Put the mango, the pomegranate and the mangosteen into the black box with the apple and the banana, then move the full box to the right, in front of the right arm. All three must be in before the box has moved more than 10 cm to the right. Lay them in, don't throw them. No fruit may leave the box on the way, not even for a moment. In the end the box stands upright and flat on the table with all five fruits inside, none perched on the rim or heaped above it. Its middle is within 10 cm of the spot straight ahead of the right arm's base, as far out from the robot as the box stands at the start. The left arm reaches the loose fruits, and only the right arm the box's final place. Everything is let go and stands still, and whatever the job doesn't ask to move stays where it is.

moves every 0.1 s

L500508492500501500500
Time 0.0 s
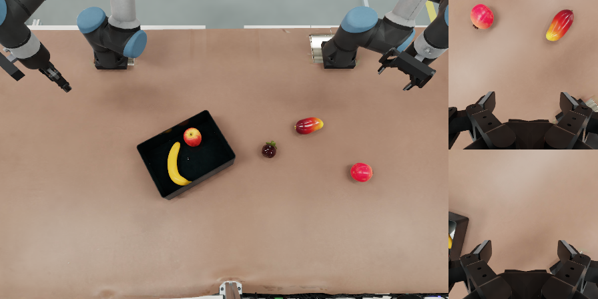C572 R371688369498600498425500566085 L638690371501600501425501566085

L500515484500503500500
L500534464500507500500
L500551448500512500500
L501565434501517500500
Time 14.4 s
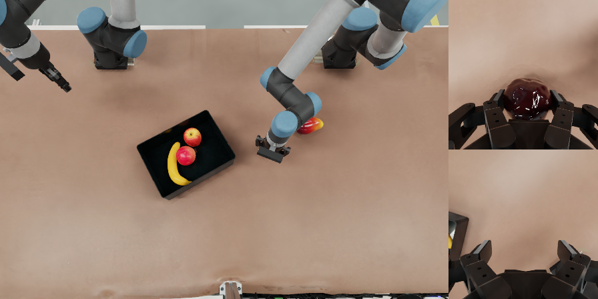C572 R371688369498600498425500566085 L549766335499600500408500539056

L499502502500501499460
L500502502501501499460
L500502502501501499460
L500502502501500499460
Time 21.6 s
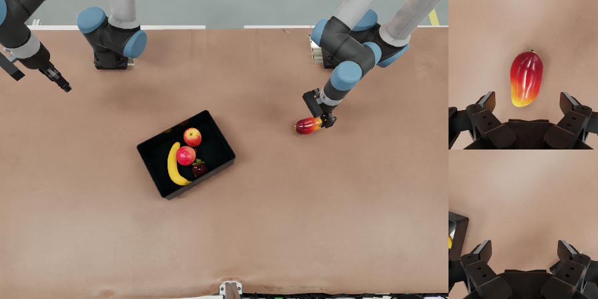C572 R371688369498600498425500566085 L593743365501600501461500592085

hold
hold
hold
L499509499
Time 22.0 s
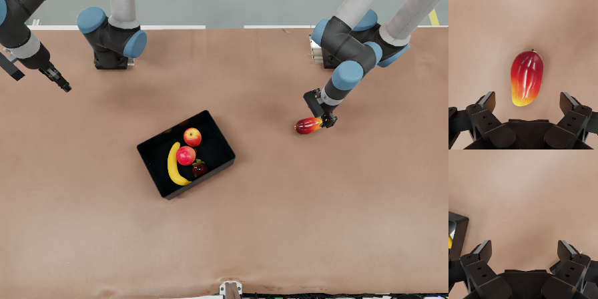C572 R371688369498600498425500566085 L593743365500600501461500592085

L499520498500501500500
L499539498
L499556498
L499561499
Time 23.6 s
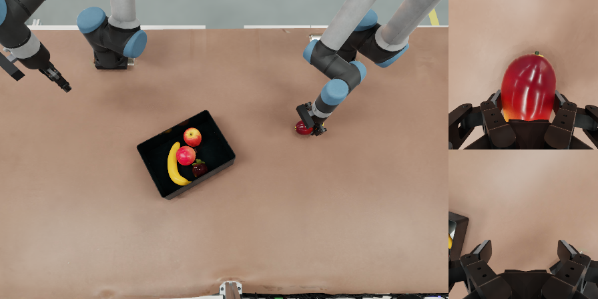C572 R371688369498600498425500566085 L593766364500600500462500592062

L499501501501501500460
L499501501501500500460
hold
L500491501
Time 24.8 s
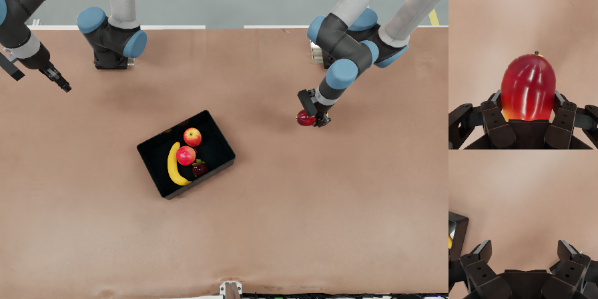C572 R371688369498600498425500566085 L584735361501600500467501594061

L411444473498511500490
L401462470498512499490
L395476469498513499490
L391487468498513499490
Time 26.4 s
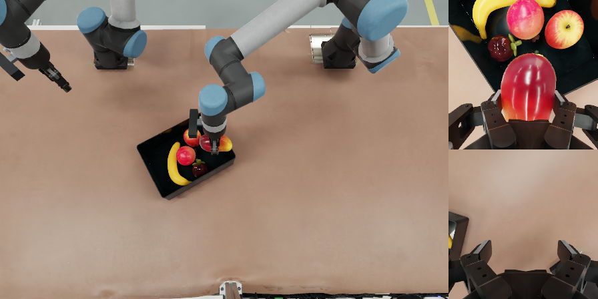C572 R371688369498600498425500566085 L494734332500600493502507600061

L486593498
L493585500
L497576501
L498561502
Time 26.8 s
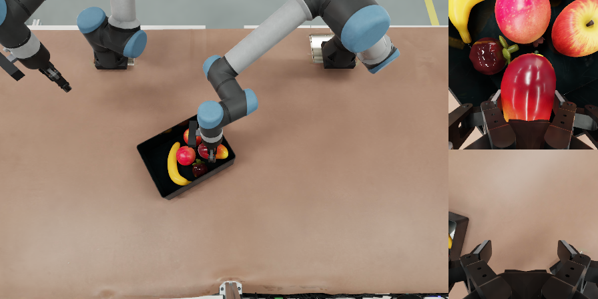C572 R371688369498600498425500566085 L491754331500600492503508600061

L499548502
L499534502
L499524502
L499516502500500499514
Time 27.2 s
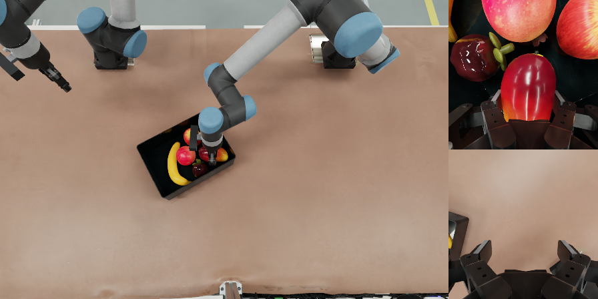C572 R371688369498600498425500566085 L491762331500600492503508600061

L499511502500500499513
L499508502500500499513
L499506502500500499513
L499505502500500500513
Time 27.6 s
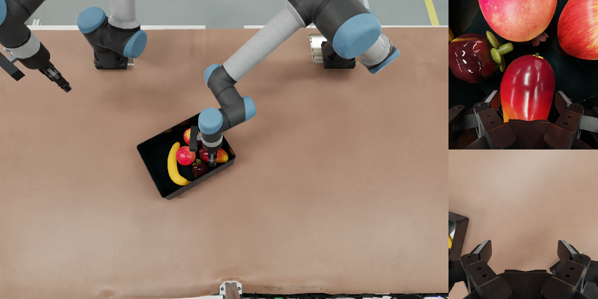C572 R371688369498600498425500566085 L491763332500600492503508600074

L499504502
L499503501
L500502501
hold
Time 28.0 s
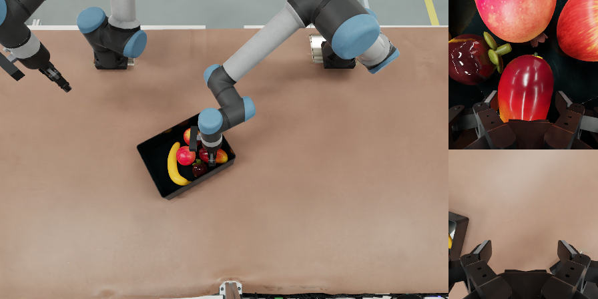C572 R371688369498600498425500566085 L491764332500600492503508600074

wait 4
R506505494500498500500 L500490500
R512510488500496500500 L500481501
R528524473500488500500 L501459503
R542536459501482499500 L501438504501500500500
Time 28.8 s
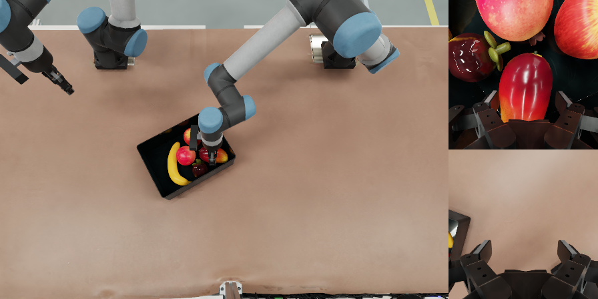C572 R373690366498600498422500562085 L491761332501600493503507600074

R555546448501473499460 L506424506502500500500
R563553441501467498460 L511415507504500500500
R568557437501460498460 L522416509504500500500
R571559435501456498460 L531420509505500500500
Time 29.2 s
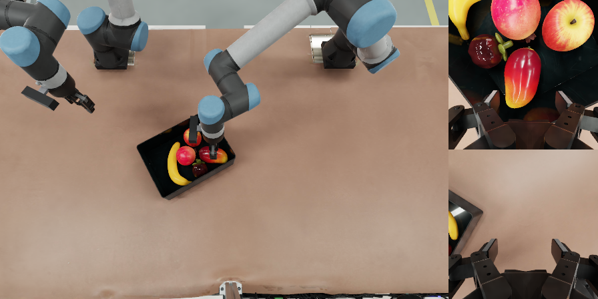C572 R387702352500600498409501541062 L494744335501600495503504600074

R572559434501453498462 L541430509505500500500
R573559433501451498477 L548440508504500500500
R573559433501451498487 L545455507503500500500
R573559433501451498489 L540467505
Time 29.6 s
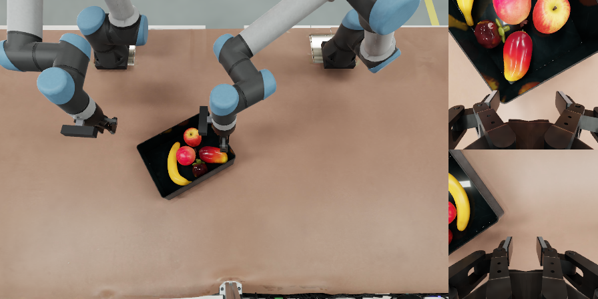C572 R404716336502600500400502502032 L504729337501600499503501600074

R572559433500453498500 L529478503
R572559432500455498500 L519486501
R567555437500462498500 L511491500
R562551442500468498500 L506494499
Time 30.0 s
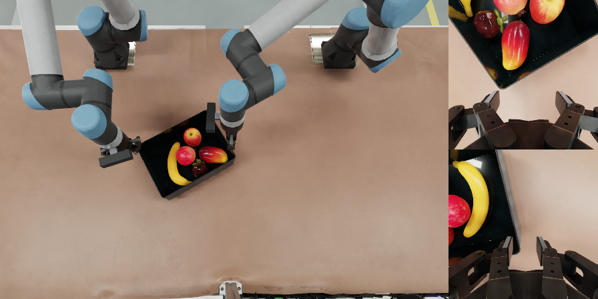C572 R420730320503600501406504466032 L509726338501600500503500600074

R550541454500477499500 L504495498
R539532464500483499500 L503496498
R526521476500489500500 L502498499
R516513486500494500500 L501499499
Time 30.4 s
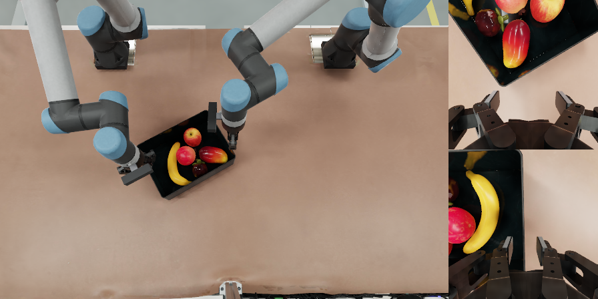C572 R430738311504600502413504452032 L510725337501600500503500600074

R509507492500496500500
R505503496
R503501498
R502501498
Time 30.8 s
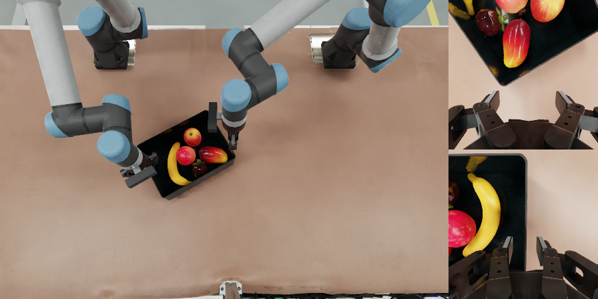C572 R432739310504600502414504450032 L510725337501600500503500600074

hold
hold
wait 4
R499507501
R498515501
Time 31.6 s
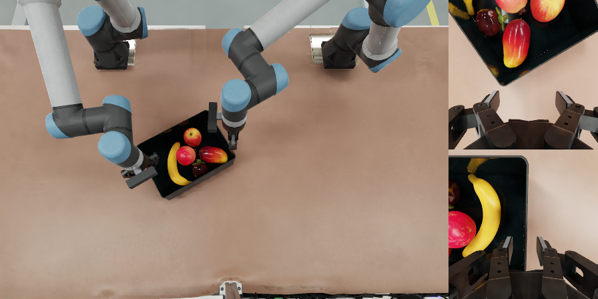C572 R432740309504600502414504449032 L510725337501600500503500600074

R499526501
R499534502
R499534502
R499530502
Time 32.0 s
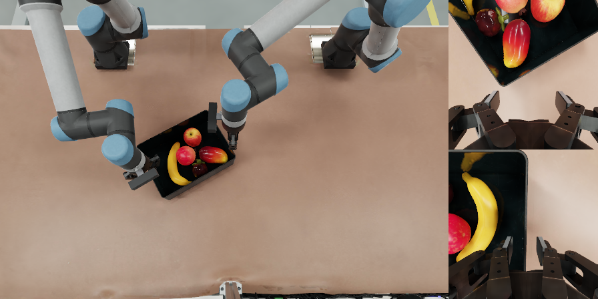C572 R432746309504600501414504449032 L510725337501600500503500600074

R499522503
R499515503
R499508503501501500468
R499503503501501500468
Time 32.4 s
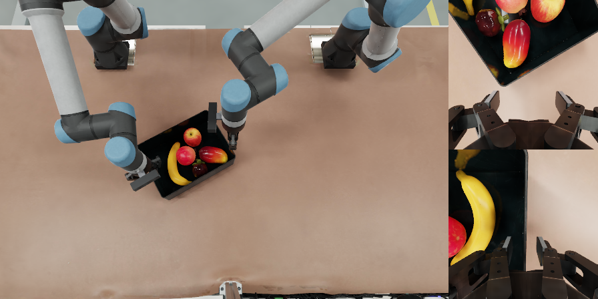C572 R432750309504600501414504449032 L510725337501600500503500600074

R499501503501501500468
R499501502
R499501502501501500483
R499501502501501500495
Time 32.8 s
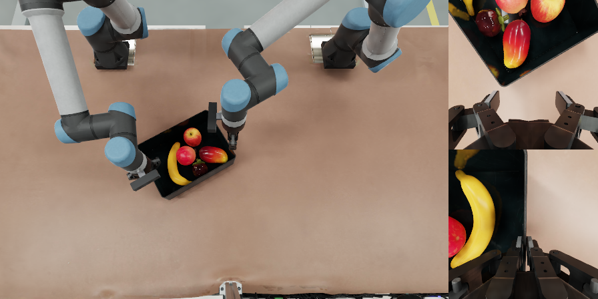C572 R432750309504600502414504449006 L510725337501600500503500600074

R499501502501501500494
R499500502501501500494
R499500502
R499500502
R498495502
R498490502
R494486501
R491482500
R479482499
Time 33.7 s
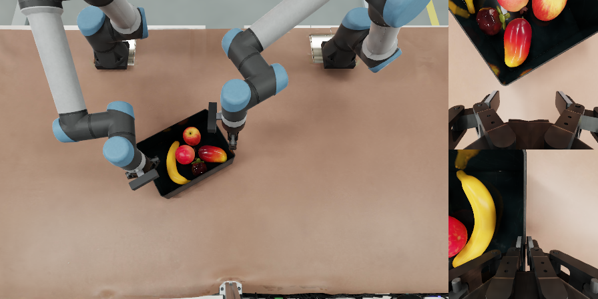C572 R431748310504600503414505450006 L510725337501600500503500600074

R468483498
R450486498
R435489499
R418492499
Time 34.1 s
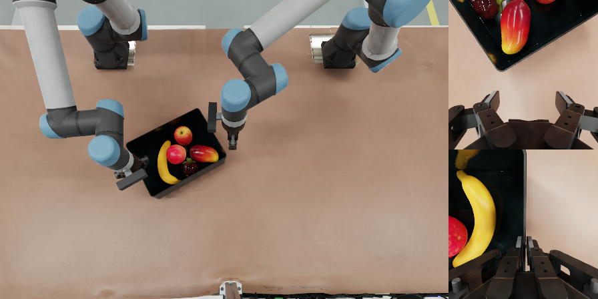C572 R421745310504600503413505450006 L510725337501600500503500600074

R405494500
R397495500
R392496500
R390496501
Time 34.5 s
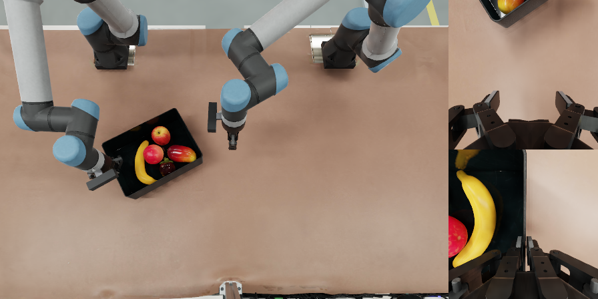C572 R397745309504600503413505450006 L510725337501600500503500600074

R388497501
R388498501
R389499501
R395501501
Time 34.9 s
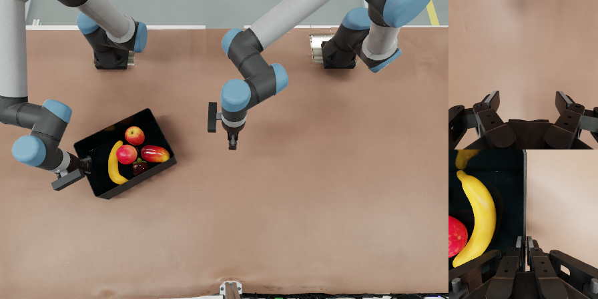C572 R371745309504600503413505450006 L510725337501600500503500600074

R402503501
R415506501
R426508500
R443508499
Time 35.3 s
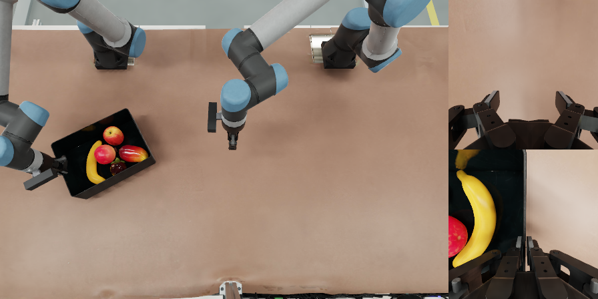C572 R350747310504600503413505450006 L510725337501600500503500600074

R456508499
R471505499
R482502499
R489500498
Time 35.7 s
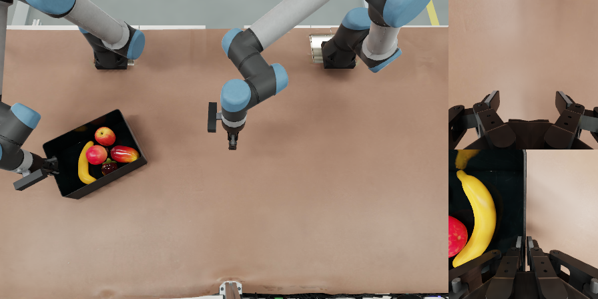C572 R342748310504600503413505450006 L510725337501600500503500600074

R493499498
R496498498
R498498499
hold
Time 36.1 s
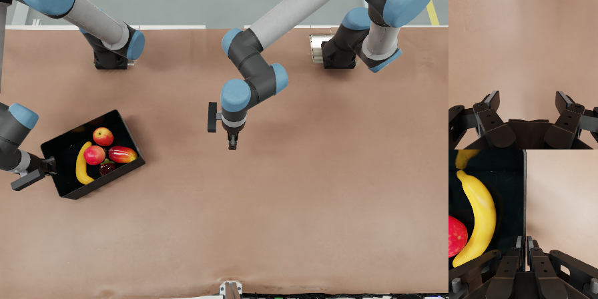C572 R340748309504600503413505450006 L510725337501600500503500600074

hold
hold
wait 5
R501500500500500500526
R501499500500500500526
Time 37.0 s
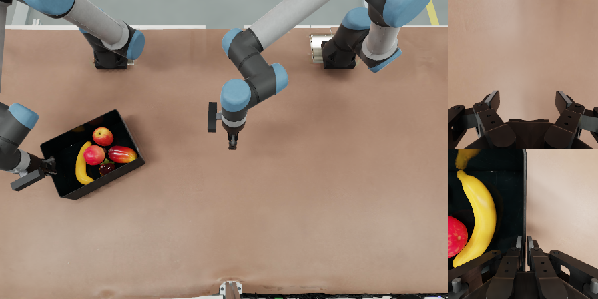C572 R340748309504600502414505450006 L510725337501600500503500600074

R501494500500500500526
R500489500500500500526
R499475500500500500514
R498461499
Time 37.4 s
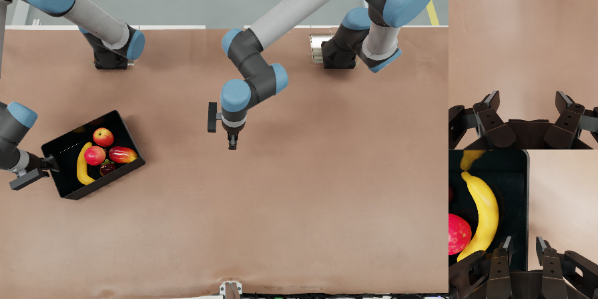C572 R341745309504600503414505450032 L510725337501600500503500600074

R494448496500500500540
R490438494500500500540
R482437490499500500540
R475440486499500500540
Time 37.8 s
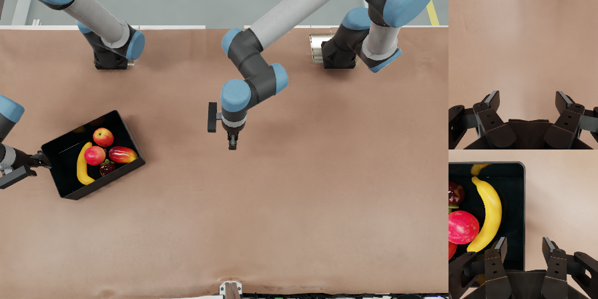C572 R339732308504600502414505450054 L510725337501600500503500600074

R475451486499500500538
R476462487500500500524
R483475491500500500513
R488486494500500500512
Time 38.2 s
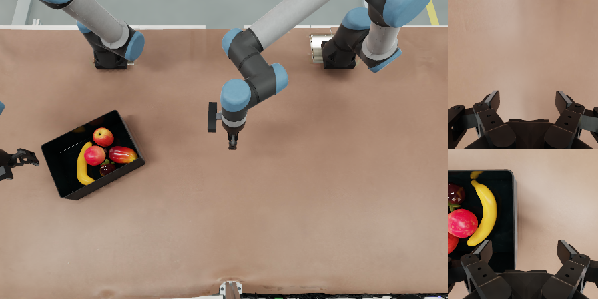C572 R334722305504600502413504450085 L510725337501600500503500600074

R492494497
R495499498
R496501499
R497502499
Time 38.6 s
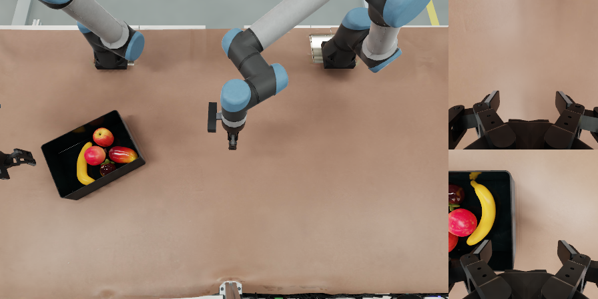C572 R333720305504600502413504450085 L510725337501600500503500600074

R497502499
R498502499
hold
hold
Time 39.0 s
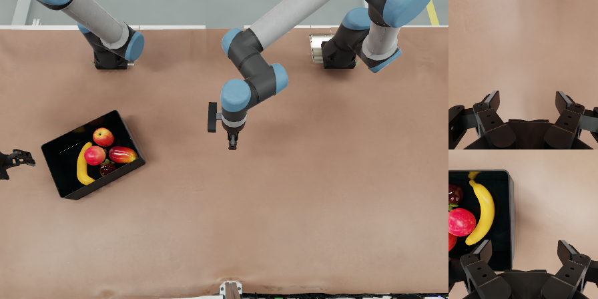C572 R332721304504600502413504450085 L510725337501600500503500600074

hold
hold
hold
hold
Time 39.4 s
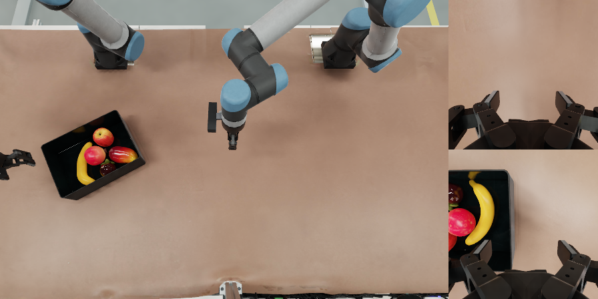C572 R332721304504600502413505450085 L510725337501600500503500600074

hold
hold
hold
hold
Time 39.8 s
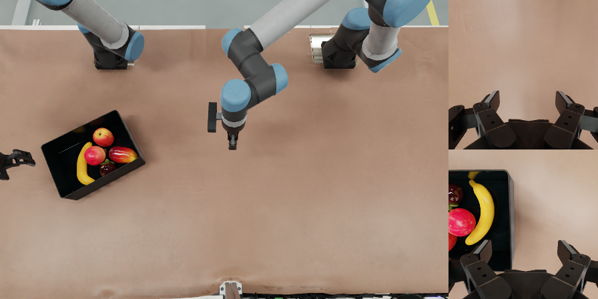C572 R332721304504600502413505450085 L510725337501600500503500600074

hold
hold
hold
hold
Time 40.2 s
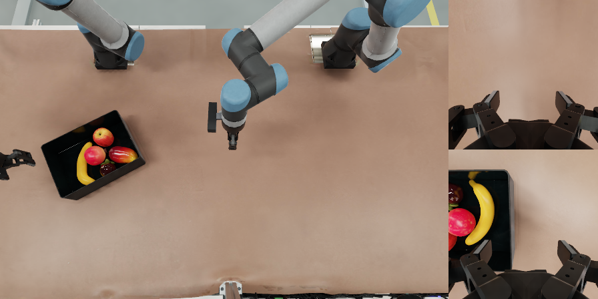C572 R332721304504600502413505450085 L510725337501600500503500600074

done
